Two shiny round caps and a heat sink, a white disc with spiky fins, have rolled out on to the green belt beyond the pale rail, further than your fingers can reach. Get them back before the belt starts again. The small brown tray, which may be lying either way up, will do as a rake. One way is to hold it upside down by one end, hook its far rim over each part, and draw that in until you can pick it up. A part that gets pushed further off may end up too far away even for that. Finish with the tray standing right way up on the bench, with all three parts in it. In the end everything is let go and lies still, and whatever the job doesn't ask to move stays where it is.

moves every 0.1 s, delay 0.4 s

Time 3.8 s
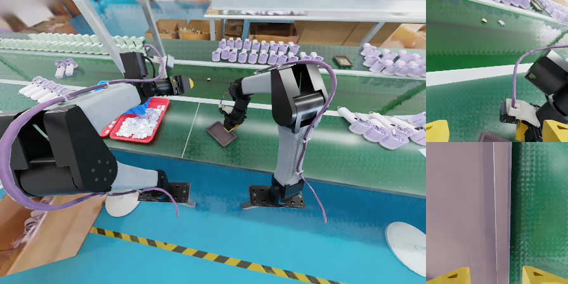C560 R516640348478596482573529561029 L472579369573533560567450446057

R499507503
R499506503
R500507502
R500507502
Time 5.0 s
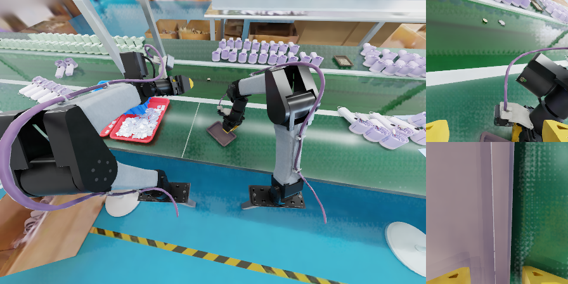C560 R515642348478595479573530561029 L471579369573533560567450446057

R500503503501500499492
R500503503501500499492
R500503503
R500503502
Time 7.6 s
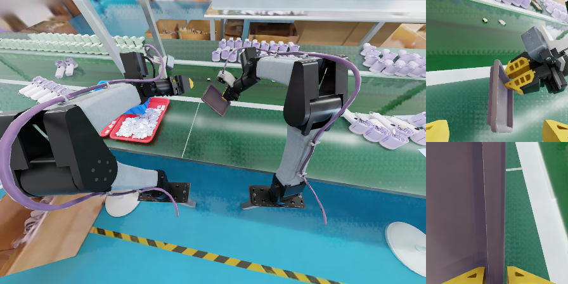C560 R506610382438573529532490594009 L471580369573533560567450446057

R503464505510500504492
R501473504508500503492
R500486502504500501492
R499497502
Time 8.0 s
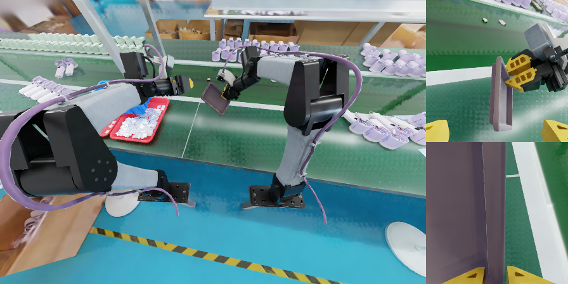C560 R507605383436570532532486594009 L471580369573533560567450446057

hold
hold
R500503500
R501504500
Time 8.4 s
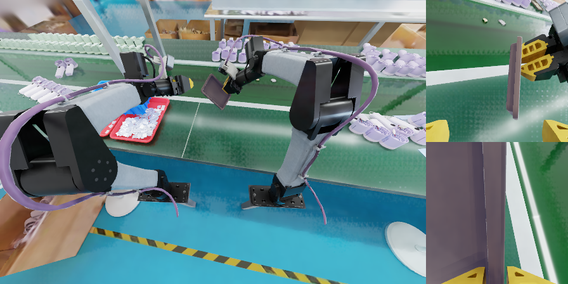C560 R507599384434566536532481593009 L471580369573533560567450446057

R501504500
R500504500
R500504500
R500504500
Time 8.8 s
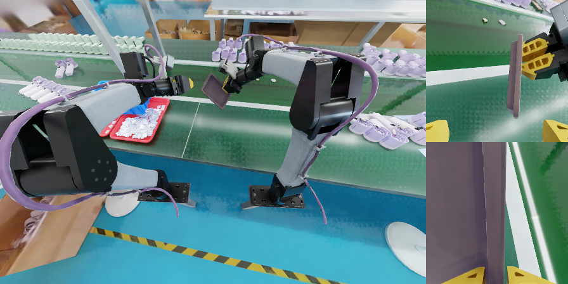C560 R507599384434566537532481593009 L472580369573533560567450446057

R501503500
R501503500
R500503500
R500503500
R501503500
R501504499
R501504499
R501504499 L505502502500502500500
R500504499 L511503504499504500500
R500503499 L523507509497508499500
R500503499 L532511515495512499500
R500503499 L536515519493513499500
R500503499 L536517517493513498500
R500503499 L532515513494511499500
R500503499 L529514512495510499500
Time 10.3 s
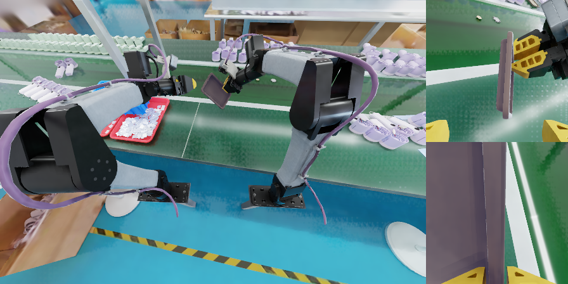C560 R507599384435566537532480593009 L478580370577534555564449442057

R500503499 L524512511496508499493
R500503499 L520512510497507499493
R500503499 L514511508497506499494
R500503499 L510509507498505499500
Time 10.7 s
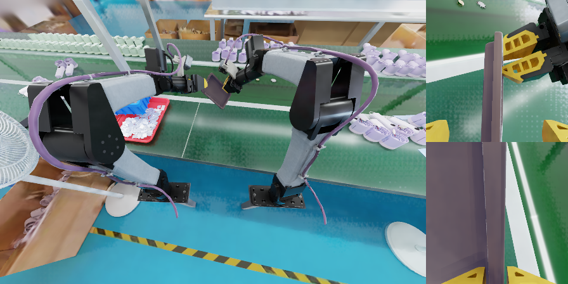C560 R507599384435566537532480593009 L489585374582537543557445439055

R500502499 L507506506498504499500
R500502499 L505506504499503499500
R500502499 L505506503499503499500
L504506503499503499500
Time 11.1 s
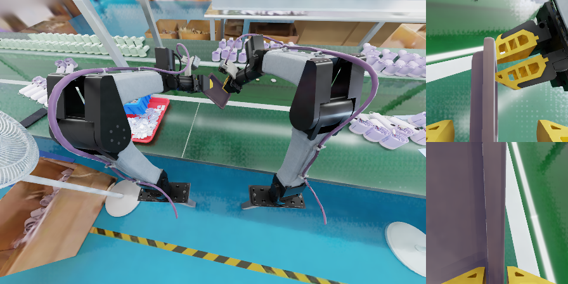C560 R507599384435566537532480593009 L493586376583538540555444438048

L503507503499503499460
L503507504499503499460
L503505503499503499471
L505499499500504498487
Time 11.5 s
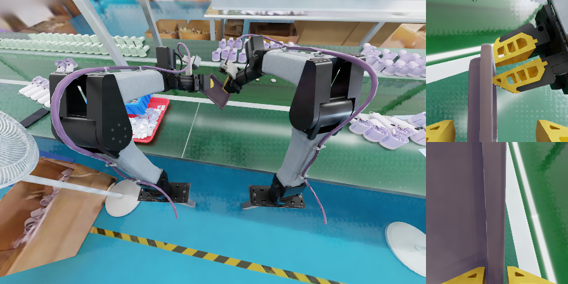C560 R507599384435566537532481593009 L494586376584538539555444438038

R499497500 L504498498501503498487
R498497500 L503497498501503498487
R498497500 L503497498
R498497500 L503497498
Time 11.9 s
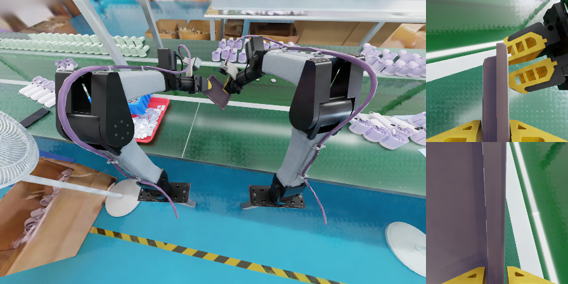C560 R508600384436568536533482592009 L493589378584539539555443439013

R498497500 L503497498
R498497500 L503497498
R498497500 L503497498
R498497500 L502497498
R498497500 L502497498
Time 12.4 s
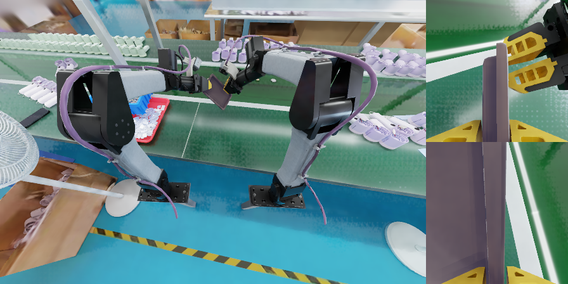C560 R508600384436568537534482592009 L494589378584538538554443438013

R498497500 L502497498
R498498500 L502498498
R498497500 L502497498
R498498500 L502497498
R498498500 L502498498
R498498500 L502498498
R498498499 L502498498
R498498499 L501498498
R498498500 L501498498
R498498500 L501498498
R498498499 L501498498
R498498500 L502498498
R498498500 L501498498
R498498500 L502498498
R498498500 L502498498
R498499499 L502499498
R498499499 L501499498
R498499499 L501499498
R498499499500499501526 L501499498
R499499499500499501526 L501499498
R500501499500500500520
R500505498499501497500 L500502501499498501490
R500506499499502496500 L499502502498497502490
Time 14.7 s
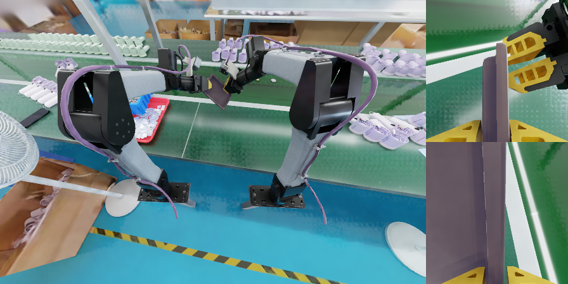C560 R508599384434565537533481593024 L494588377585537537552443436013

R501506499499502496500 L499502502498497502490
R504504498499502496500 L499502502498497502490
R506502497499502496500 L499502502497496501490
R512496494499503495500 L499502502497496501490
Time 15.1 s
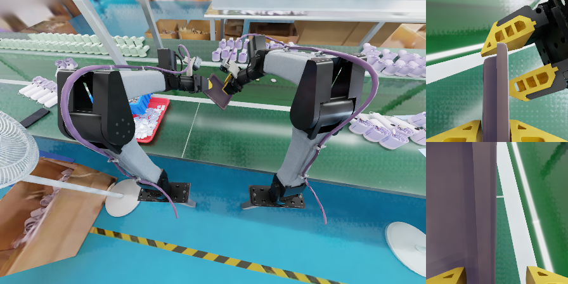C560 R507598384432564536532482593034 L494587377586536536551443435013

R518491491499503495500 L499503502497496501490
R527486489496507497500 L497503503498496502490
R535482488493511500500 L494504504498495503490
R543484491486519505500 L489506514503493508490
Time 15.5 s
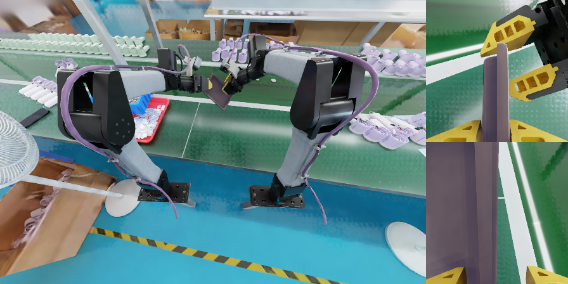C560 R507597384430563535531482593034 L494587377587535535549444434013

R550489494479526510500 L483509527508490512490
R554496499470534518505 L479515547516487519490
R555499503464540524505 L478523562522485525490
R553499505461542529506 L480535580529483533490
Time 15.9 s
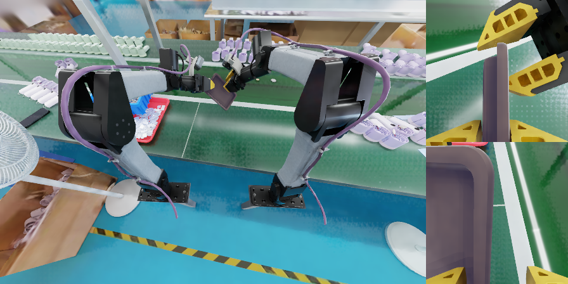C560 R511590382426557536535486593034 L498585374590532529543444429013

R550495506460543533500 L482541590535482539490
R550491505460541536505 L483543597541481544490
R551489504460541537500 L480541601545481547490
R551488501460538539505 L477540603547480551490
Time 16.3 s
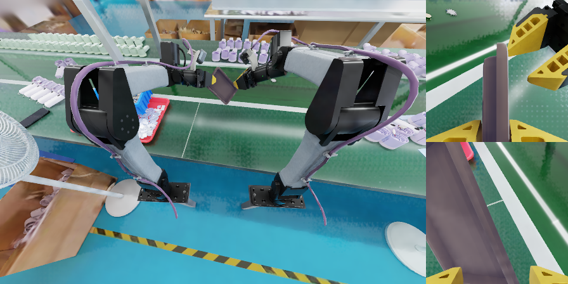C560 R523590381424551541557521579040 L499584384587533535547463420013

R550489498459536541500 L475538604548479553490
R549489495458534542505 L472538600547478555490
R549490493458532543500 L470537595546477556490
R548490490459529544505 L464536587541476553490
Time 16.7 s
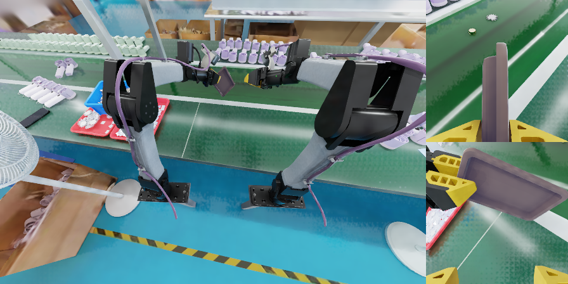C560 R537587381422537550557574535046 L507595408573542554551520416013

R547491488459527544500 L458534581537475548490
R541492489463523539505 L451529573530475540490
R536492491467520534500 L446526567525475532490
R528493494475517525500 L443522559518477523490
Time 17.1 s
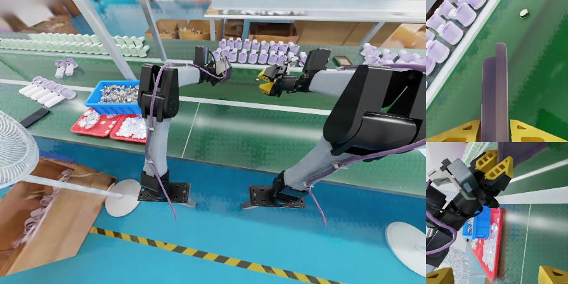C560 R548585377421525556527596494051 L512605428556541572536566434013

R524495497480515519500 L441520553514478517490
R520497501486513511500 L442519545510479512490
R518499505490512505500 L439521541507478510490
R516500506493512501500 L438522535504478508490
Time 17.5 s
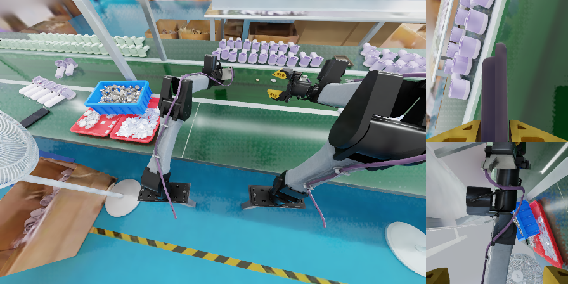C560 R556583372421515559489592462056 L512614443544534583517588455013

R516502507494512500500 L439523530502478508490
R516502507494512499500 L443524523499479508490
R516503507495512498500 L446524520498479507490
R515504507495512498500 L447524518497479507490
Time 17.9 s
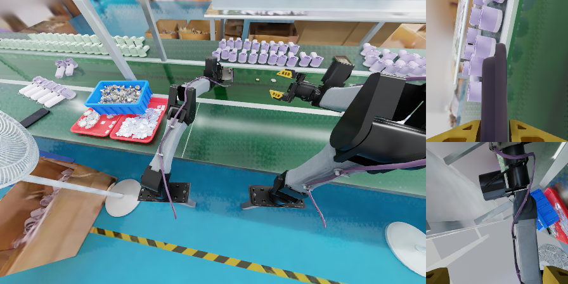C560 R557581371420511559479587455056 L511614451542526587514593466013

R513506508495511498500 L447525518497479507490
R510509508494510498500 L447526517496479507490
R508510507495508499500 L447526517496479506490
R506508506496506499500 L450524515496480506490
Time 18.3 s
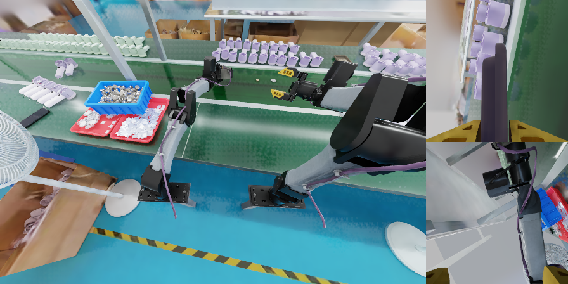C560 R559580371421511560478587455056 L510614453542524588514594468013

R504505504498504499500 L458517512498482505490
R502503502 L472506508500485504490
L486498505502489503490
L493497503502492502490
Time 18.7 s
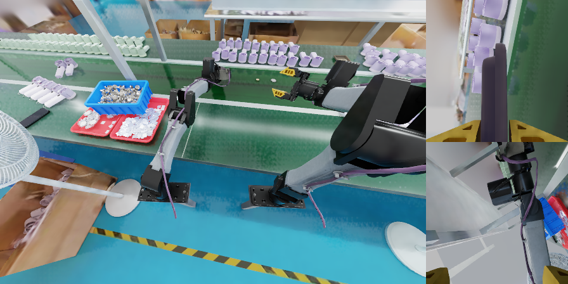C560 R561581372425514565476585454056 L504619455537527589513593466013

L494497502501494502490
L497497501501496501490
L500497501
L502497500
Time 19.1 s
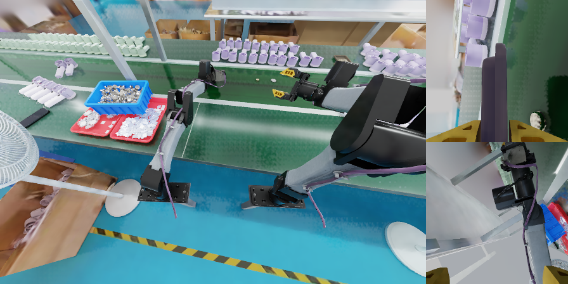C560 R561582373427516567475585453056 L497621457527529592514593466013

L504497499
L504498499
L504499499
L503498499
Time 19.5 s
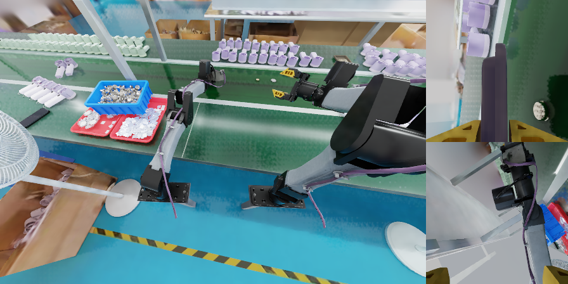C560 R561582373427516567475585453056 L495621458522529593514594468013

L502498500
hold
hold
hold
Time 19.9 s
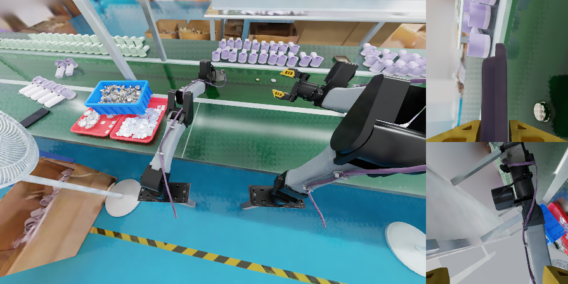C560 R561582373427516567475585453056 L495621457523529593514594468013

L499503499
L498507499498500500490
L498515498497500501490
L497522497496500501490
L497528497496500501490
L497533498495500501490
L498534498496500501490
L498532498496499501490
L502522495497497500490
L505513493498495499490
L512508486498492497490
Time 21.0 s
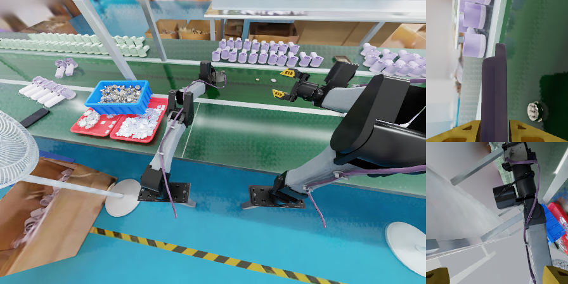C560 R561582373427516567475585453056 L495626457522532592513593465013

L516502481498489495490
L520499474495488494490
L522496470494488493490
L525496463493490493490
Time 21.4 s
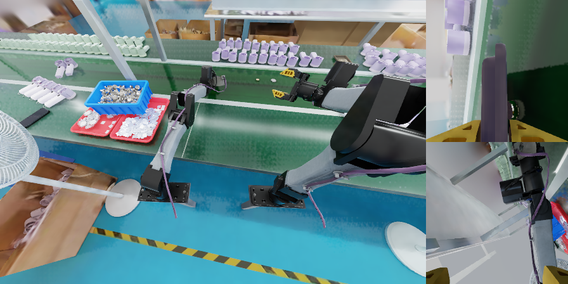C560 R561582373427516566475585453056 L496631456519532593513593465013

L525496459492492493490
L526495454492495493490
L527496452492497493490
L528496450493498493490
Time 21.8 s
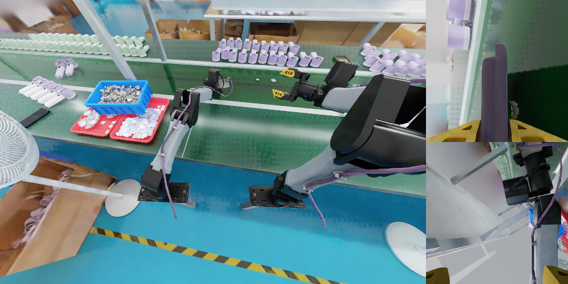C560 R561582373427516566475585453056 L503631449510533594519592466013

L529497450493498494490
L529497449492499494490
L529497448492499494490
L528497447492499494490
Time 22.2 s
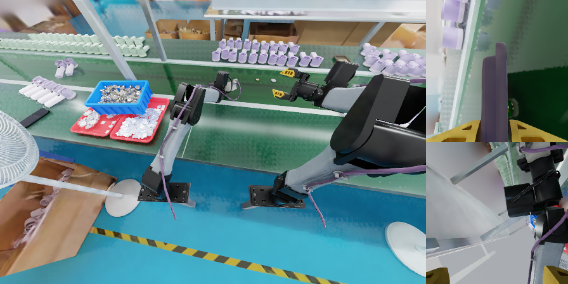C560 R561582373427515566475585453056 L512629436508537593524590462013

L527497447492499494490
L522497452492499495490
L518497457492499495490
L508494469493498496490
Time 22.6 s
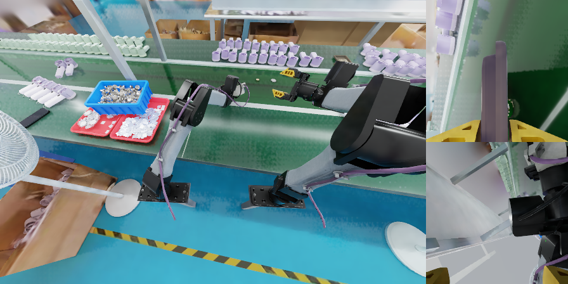C560 R561582373427515566475585453056 L522628422510539591527587459013

L501492478494498497490
L495479486496498499490
L492467490497498500490
L492446492
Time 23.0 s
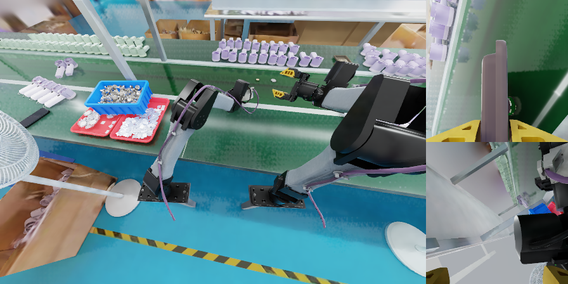C560 R561582373427515566475585453056 L531627410512542590529585456013

L492427495500498498490
L493418500499498488490
L492417503497497478490
L488437504490495463490
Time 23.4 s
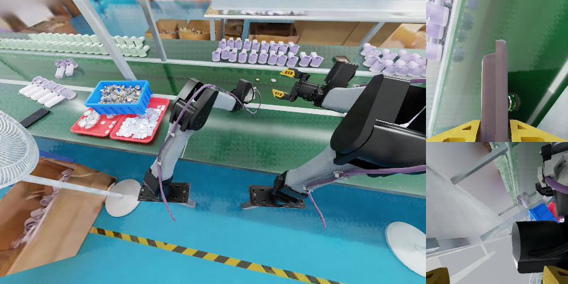C560 R561582373427515566475585453056 L531625408511546588527584453013

L483458505482494452490
L478474505475493443490
L478478503470492438490
L483471496468492436490
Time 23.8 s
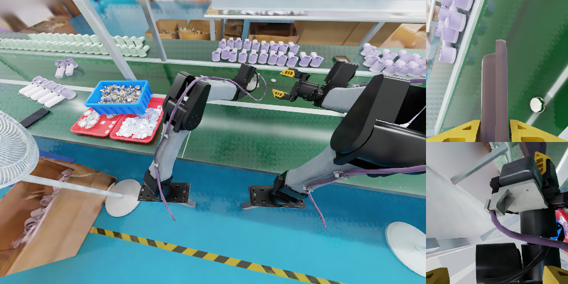C560 R561582373427515566475585453056 L532605409517545588540578452013

L488464490466493435490
L489461484463493436490
L487462480459494437490
R497500502500499500500 L484472477455495440490
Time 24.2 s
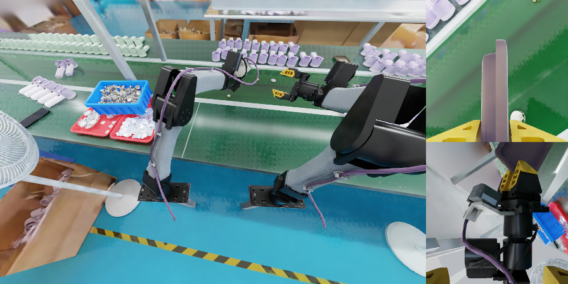C560 R561582373427515566475585453056 L524604414533553578576534444013

R493501503500498500500 L482480474452496442490
R485502506499495500500 L480486470449498445490
R478503509499493500500 L479485468448499446490
R469505513498490501500 L477476466448500448490
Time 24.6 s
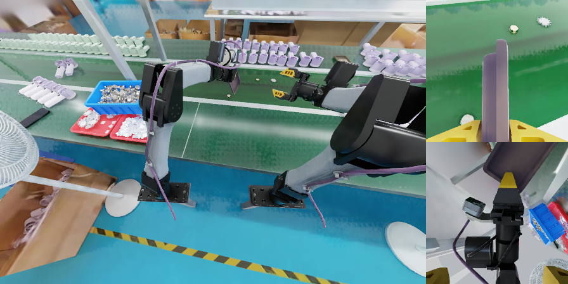C560 R561582373427515566475585453056 L518598413560550563580459456013

R465507517498489501500 L475468465448502449490
R468508519498489501500 L474462463449504453490
R471507517498491500500 L473460461450506457490
R480504514499493500500 L478462464460508465490
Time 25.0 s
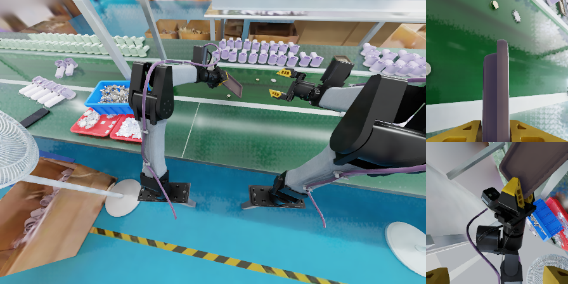C560 R555582373423515562478585452056 L511604408577546545555417493013

R486503512499495500500 L483464467469508473490
R493504510 L490467474482508482490
R497504509 L495469480491506488490
R499504507 L496472484497505493490
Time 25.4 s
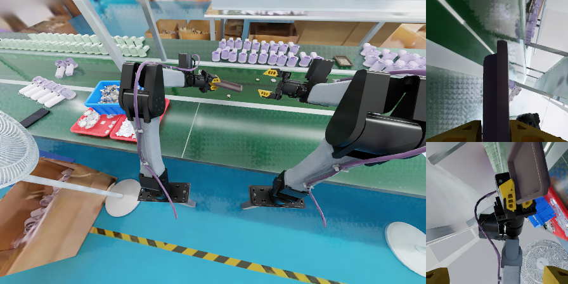C560 R544584376417516553483584448056 L502602401591529528517410540013

R499504507 L495475487500503495490
R499504507 L494478488501503496490
R499504507 L494478489501502496490
R499504506 L494480491502502497490
